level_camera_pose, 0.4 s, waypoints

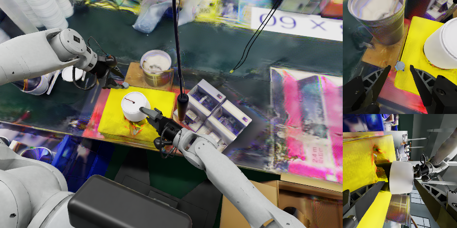R -101 678 275, -78 19 60, -15 -98 12, 81. L -210 693 433, 47 88 6, 13 0 -99, 55. Camera 818, 0 93 38, 100 0 0
R475669319422519560485402512081 L448673358547588506513500401055

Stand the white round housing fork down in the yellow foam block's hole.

R475669319423520560485402512082 L450678358547588506513500401054
